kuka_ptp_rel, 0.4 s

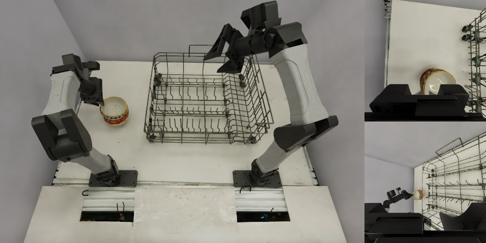R joints 19 94 120 -72 -28 42, 301 -92 369, 43 64 -63, -2 -69 -72, 74. L joints 17 87 74 -57 10 14, 291 375 140, 38 -8 -92, 0 -100 8, 22. Camera -193 15 858, 49 0 -87, 0 -100 0

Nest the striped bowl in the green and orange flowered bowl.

R: GRIP(73.8)
L: PTP_REL {A1 2.62, A2 -1.41, A3 13.17, A4 -14.46, A5 0.98, A6 2.39}
L: GRIP(29.9)
